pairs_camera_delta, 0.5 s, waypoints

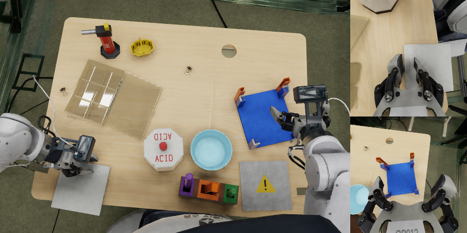R 319 -29 933, -6 -60 80, 100 -7 2, 126. L -237 144 1008, 69 39 60, -19 91 -38, 26. Camera 1030, 0 -29 -96

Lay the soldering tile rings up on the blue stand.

L: position x=-6 y=+19 z=-5 rotation rx=-0.6 ry=-0.4 rz=-0.2 grip=+1
